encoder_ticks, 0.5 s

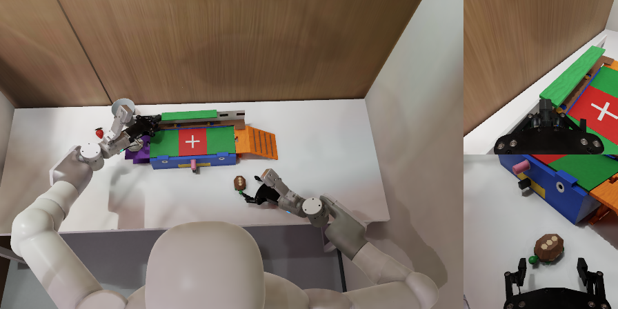R joints 22 66 -49 -110 51 16 13, 434 -124 50, 53 68 -50, 79 -61 0, 70. L joints -86 43 123 -60 -101 -22 -34, 657 193 152, 66 -73 -21, -74 -67 1, 0. Camera 1 -25 1228, 43 -2 -90, -3 -100 1
2294,2796,1488,795,2628,2226,2201,70,1071,2536,3442,1369,902,1801,1663,0

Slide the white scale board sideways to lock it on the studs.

2294,2796,1488,795,2628,2226,2201,70,1068,2532,3445,1358,906,1801,1677,0
